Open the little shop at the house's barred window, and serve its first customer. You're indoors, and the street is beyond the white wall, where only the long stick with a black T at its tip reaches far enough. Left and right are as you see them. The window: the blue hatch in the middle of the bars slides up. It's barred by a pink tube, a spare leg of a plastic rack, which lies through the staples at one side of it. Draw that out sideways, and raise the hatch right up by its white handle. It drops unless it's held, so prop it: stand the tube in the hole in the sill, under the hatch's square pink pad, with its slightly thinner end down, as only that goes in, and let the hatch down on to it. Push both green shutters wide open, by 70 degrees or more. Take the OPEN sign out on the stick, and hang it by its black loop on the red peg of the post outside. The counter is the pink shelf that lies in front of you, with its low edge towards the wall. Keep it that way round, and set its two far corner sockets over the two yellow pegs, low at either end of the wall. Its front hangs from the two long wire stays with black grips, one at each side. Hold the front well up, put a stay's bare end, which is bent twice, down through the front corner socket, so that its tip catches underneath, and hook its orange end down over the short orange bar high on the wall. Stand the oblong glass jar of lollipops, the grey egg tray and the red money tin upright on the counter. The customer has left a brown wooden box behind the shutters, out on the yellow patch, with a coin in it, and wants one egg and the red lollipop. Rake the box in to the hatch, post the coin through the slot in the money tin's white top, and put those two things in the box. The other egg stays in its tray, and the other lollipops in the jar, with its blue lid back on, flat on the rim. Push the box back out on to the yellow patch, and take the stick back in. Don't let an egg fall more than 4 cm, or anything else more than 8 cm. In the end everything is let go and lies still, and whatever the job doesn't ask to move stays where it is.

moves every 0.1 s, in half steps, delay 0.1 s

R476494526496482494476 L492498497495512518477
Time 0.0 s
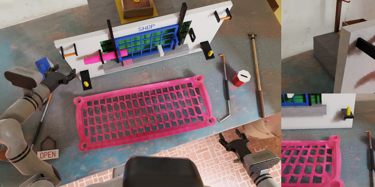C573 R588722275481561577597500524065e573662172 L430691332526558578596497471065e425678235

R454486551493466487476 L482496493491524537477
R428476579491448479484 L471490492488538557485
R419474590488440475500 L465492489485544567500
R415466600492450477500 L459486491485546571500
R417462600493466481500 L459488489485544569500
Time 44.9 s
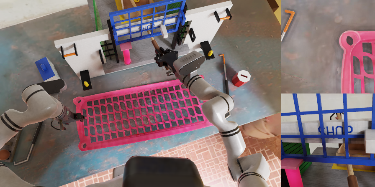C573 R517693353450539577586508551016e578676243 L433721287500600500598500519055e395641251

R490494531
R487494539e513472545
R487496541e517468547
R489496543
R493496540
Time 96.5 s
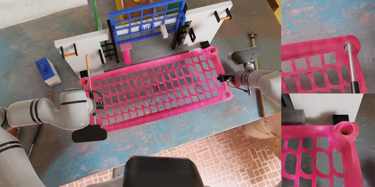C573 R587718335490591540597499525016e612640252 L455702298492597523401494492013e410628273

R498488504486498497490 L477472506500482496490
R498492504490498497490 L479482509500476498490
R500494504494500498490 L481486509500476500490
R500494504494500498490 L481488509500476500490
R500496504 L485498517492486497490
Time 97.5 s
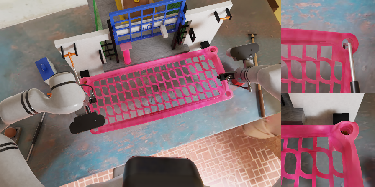C573 R587717335492593536597499525016e610639255 L449700300491598515405495471013e408627272

L500502504
L500504504
L500504504
L500502504
L500502504
L500504504
R500496502496500500490 L500498502
R500494502492500497490 L500492498498500500490
R500492504490500497490 L500486494496500500490
R500492504490498497490 L498484494494500500490
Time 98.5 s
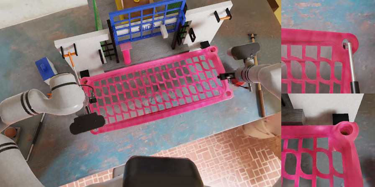C573 R587716335491593536597500525016e610638256 L449700299491598515404495471013e408627272

R498492504490498495490 L498490498
R498492506490500495490 L500494500
R498492506490500497490 L500498500
R497492508492500497490
R498494506
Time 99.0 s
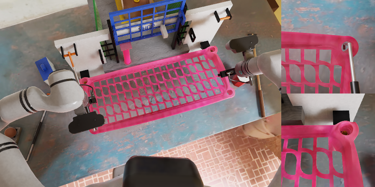C573 R587714336493596526597500525016e605635263 L449698298491599512404494471013e408626272

R498498506
R498498506
R498498506
R498498506
R498498506
R498498506
R498500506
R498500506 L500504500
R498498506 L500506500504500500490
R498498506 L500504506
R498498506 L497502512504502500490
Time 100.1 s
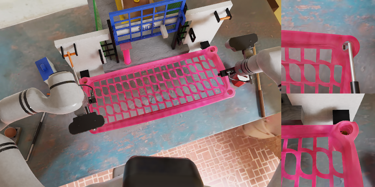C573 R587714336494597525597500525016e604634264 L449698299491599514405495471013e408626272

R500502504504498500490 L497504510
R500506504508498501490 L498508502504500502490
R500508502512500501490 L500510498
R500508502512500503490 L502512498502500500490
R500504502506498500490 L502508498
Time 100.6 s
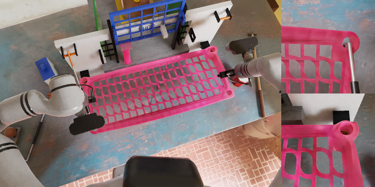C573 R587715335493595530597500525016e607636261 L449700300490598517405495470013e407626271

L502504498
hold
hold
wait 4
L500502500500502500518
L500502500500502500518
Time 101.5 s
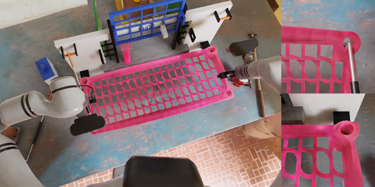C573 R587715335492595531597500525016e608637259 L449700300490598517405495471013e407627271

L500500498500500500515
hold
hold
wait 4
R500500502504500500490 L502476494
R500502502506500502490 L505450490
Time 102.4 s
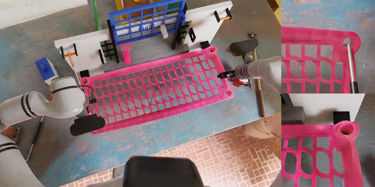C573 R587715335493595531597499525016e608637259 L449700299490598517404495471029e407626271

R502506500508500503490 L475430486500478500500
R502506500510500503490 L443426480498458500500
R502508500510500503490 L410436475496438502500
R502508498510500503490 L390450474494424500500
R502506500508500503490 L388474472496420500500
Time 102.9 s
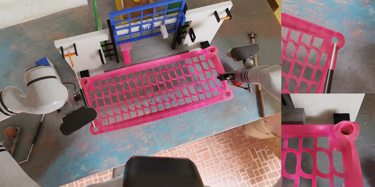C573 R587717335491592538597499525016e611639255 L438684294486598511420495441029e402617267

R502504500 L396490470496420498500e449464428
L408514467498422496500e455476429
L414528472502418496500
L422546470502420496500
L426556473502420494500
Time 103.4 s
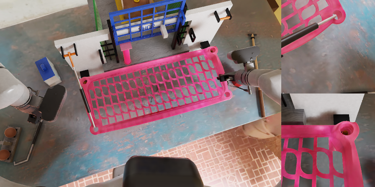C573 R587718335490591540597500525016e612640252 L415686287487599499479496402029e391612250

L432568469504422494500
L434576469504420494500
L440582470504422494500e482550439
L442586472506422494500e488556439
L446592468507422492500
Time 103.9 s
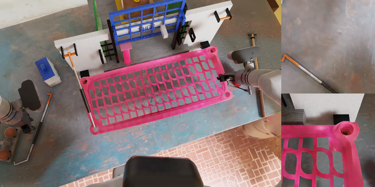C573 R587718335490591540597500525016e612640252 L400702281493600496542500409029e385619236

L444592468507420492500
L446590470506420494500
L446590470506422494500
L460570475506442494500
L471552482504458496500
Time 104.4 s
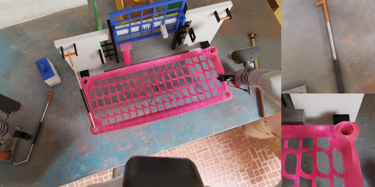C573 R587718335490591540597500525016e612640252 L385726273500600500593500463029e385632222

L486524495502478498500
L494508500500494500500
hold
hold
hold
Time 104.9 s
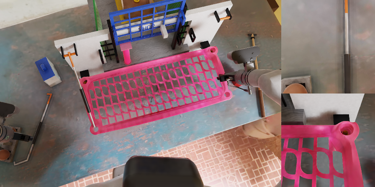C573 R587718335490591540597500525016e612640252 L382730272501600502597499477029e386636220

hold
L500522500
L500542500
L504562502
L506572506
L508558505
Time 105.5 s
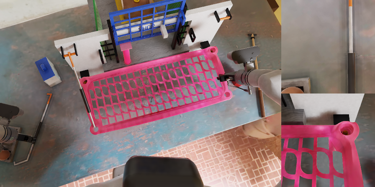C573 R587718335490591540597500525016e612640252 L382740272501600501597500477029e387641221

L506542504
L500524506
L502516502
L500506504
hold
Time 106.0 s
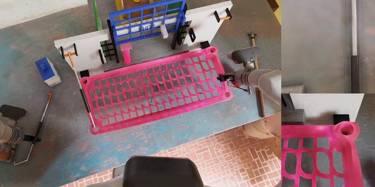C573 R587718335490591540597500525016e612640252 L383748272501600502597499477029e390646223

hold
hold
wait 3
L500502500500500500470
L500502500500500500470
L500502500500500500482
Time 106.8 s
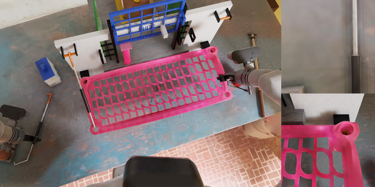C573 R587718335490591540597500525016e612640252 L383748272501600502597499477015e390646223

L500502500500500500488
L502502500500500500488
L502502500500500500488
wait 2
R500500500502500500525
R500500500502500500525
R500502496498502500521
R501506488496502502505
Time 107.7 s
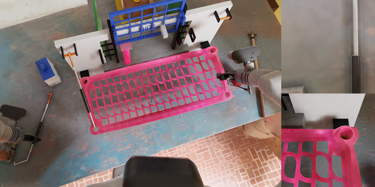C573 R587717337490590542597499526038e612640252 L383748272501600502597499477013e390646223

R500480478 L502478500
R502454466496498502500 L502452500
R477450456500464494500 L522422496507504486490
R454460449505434488500 L547408489514508473490
R438472447505424488500 L572406481519510459490
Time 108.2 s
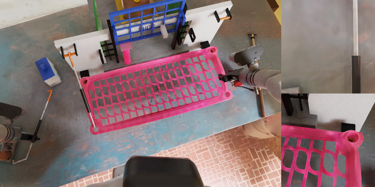C573 R585708332486589543590493543040e616636249 L387737273508599506596494473013e388641219

R437474453507420488500 L588408478524512452490
R433476453507420488500 L596410477524512448490
R433478453505420488500 L598410477522512447490
R433476453505418488500 L603414483522512447490
R431472455507420490500 L607416488520514449490
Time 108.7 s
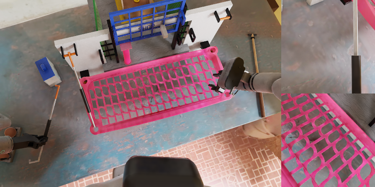C573 R569701323469589534534476591040e617632248 L410714270550584522582462456013e389637204

R431474455507420488500 L613424494515512453490
R431474455505418486500 L618432501513512457490e523554492
R429474453505416488500 L626446507509512465490e526562500
R429472453505416488500e462494551 L631456514504512468490
R431474451505418486500 L631468520500510474490
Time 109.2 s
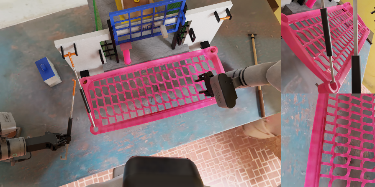C573 R553694314462591517459467585040e612628257 L440697269579557523559442444013e394647202

R429472453507416486500 L631476524498510478490
R431474453507416486500 L630484528495510484490e527560544
R431472453507416486500 L630492532491508487490e532564558
R447478458503434488500 L632500534489508491490
R462484465501454492500 L630504536486508495490
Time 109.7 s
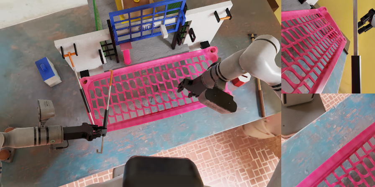C573 R539687307468595502412469536040e600624269 L469694275588546515546431444013e399659211

R482494475498478496500 L627508539486508497490
R493500481496494498500 L629510539486510497490e553544602
R501502484494498498500 L629510539486510497490e569542603
R501502486494498500500 L632508538484508497490
R501502486 L632508536484508497490
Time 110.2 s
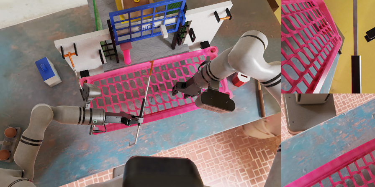C573 R534685304471596498405472517040e595622273 L501697285589545502541422453013e409669234

R501502484 L632508536484508497490
R501502484 L604506528488508497490
R501502484 L577502518492506497490
R501502484 L538500507
R501502484 L514496499
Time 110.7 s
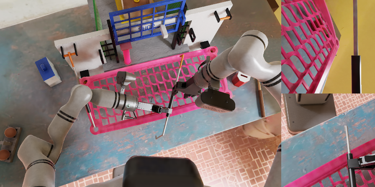C573 R534685304471596497405472517040e595622273 L528700293590543492537415462013e427670254

R501502490
R500500494
hold
hold
R492524495500500498490
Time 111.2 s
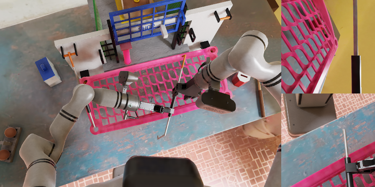C573 R534685303471596496405472517040e595622273 L529700293590543492537415462013e428670255

R486548495500500498490
R484566497502498498493
R484568499
R488548497
R492530499
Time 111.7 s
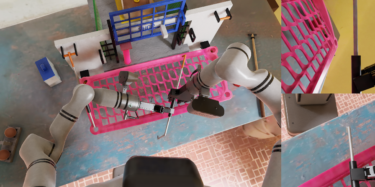C573 R530697302472596496405473516031e594628273 L529700293590543492537415462013e428670255

R498514502
R502506502
R504502502
R504502502
R502502502
hold
R502500504
R502500504
R502502504
R502502502
R502502502
R504500502
R504500504
R504502504
R502502502
hold
R502502502
R502502502
R502502502
R502500502502500498470
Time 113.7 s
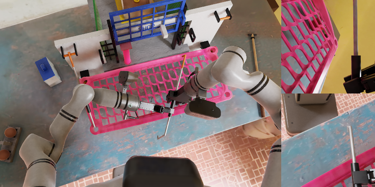C573 R529700302472596496405473516031e593630273 L529700293590543492537415462013e428670255

R502500502502500500470
R502500502500500500481
R504500502500500500488
R504500500500500498488
R504500500500500498488
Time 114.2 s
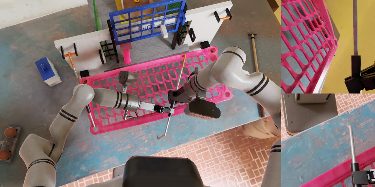C573 R529700302472596497405473516013e593630273 L529700293590543492537415462013e428670255

hold
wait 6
L500502500500500502540
L500502500500500502540
L500502500500500500540
R494498502 L500500500500500500525
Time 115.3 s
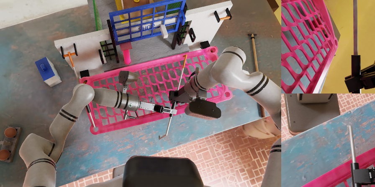C573 R530700302473596497405474516013e593630273 L529700293590543492537415462039e428670255

R494498502 L500500500500500500512
R494498500 L500500498500500500505
R494498498
R496498498
R496498498
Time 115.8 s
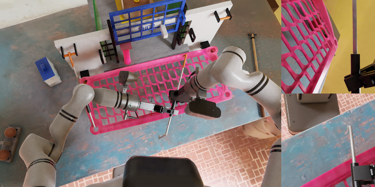C573 R530700302473596497405474516013e593630273 L529700293590543492537415462064e427670255

R496498498
R494500498
R494500498 L476490502
R496500498 L453478507
R523488512501494492490 L419468506498496504500
R548478528503488482490 L398464501497492508500
R575466544506482474490 L380468497497488514500
R589460551508478469490 L374472493495484518500
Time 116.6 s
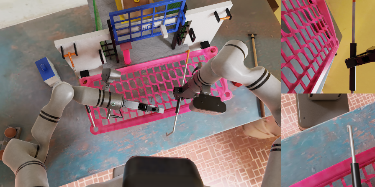C573 R537697306482598497402482509013e592626274 L512693293589546494541416464064e417666252

R598458557510478467490 L372474491495482518500e431468455
R596458557512476469490 L370474491495482518500e439466453
R598462559518476477490 L372476491495484520500
R596464563523474484490 L372476491495484520500
R602470566531468492490 L370480499494480522500
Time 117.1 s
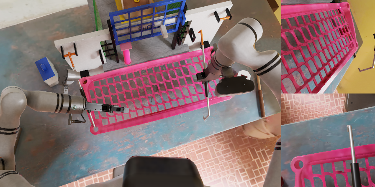C573 R561688320505600508401507485014e591616274 L481686291581559505558422476064e400657241

R600476565538464503490 L369486505494478524500
R585482550532474506490 L371496515496476526500e468458472
R566490535522482506490 L372504523498474528500e478464478
R529496518510490503490 L377518537498470532500
R508500503 L380526547498468534500
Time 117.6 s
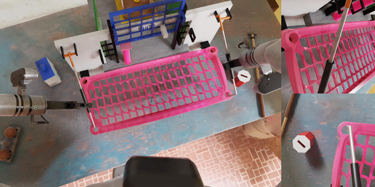C573 R580683333499595533408513462014e608615263 L449685295563576518577437493064e391645234

R494500500 L389536560499468536500
R496500500 L397544569501466538500
R496502498 L410552578503468538500
R496502498 L418556580503470536500e515508545
R496502498 L424558585503470536500e522516556
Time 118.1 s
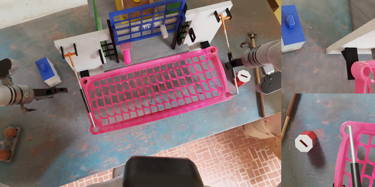C573 R581682333499594533408513462014e608615262 L422696311527591531592466519064e389640238

R496502498 L430560585503468536500
R496502498 L431560587503470536500
R496502498 L431558587503470536500
R496502498 L451544569502478526500
L472530550503486518500
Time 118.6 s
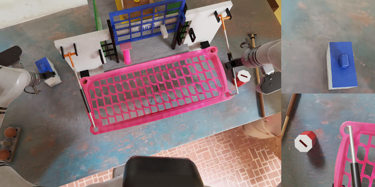C573 R581683333499594533408512462014e608615262 L401712331487593534589495546064e397644252

L488516525501492508500
L503506510
L504500502
hold
hold
